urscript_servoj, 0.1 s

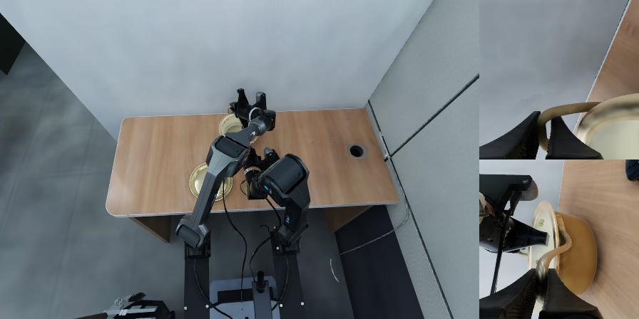R joints 38 100 -16 39 -61 78, 328 -33 87, 94 7 -32, -31 -11 -94, 11. L joints -37 133 -97 73 62 -10, 523 13 92, 70 53 -47, -51 -10 -86, 12. Camera -171 11 931, 47 -1 -88, -4 -100 -1
servoj([0.6555, 1.7446, -0.2872, 0.6727, -1.0646, 1.3654]) # right
rq_move(225) # right
servoj([-0.6455, 2.3250, -1.6945, 1.2777, 1.0854, -0.1705]) # left
rq_move(222) # left

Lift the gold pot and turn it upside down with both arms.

servoj([0.6618, 1.7337, -0.2844, 0.6807, -1.0659, 1.3600]) # right
rq_move(255) # right
servoj([-0.6424, 2.3097, -1.6896, 1.2703, 1.0710, -0.2126]) # left
rq_move(255) # left
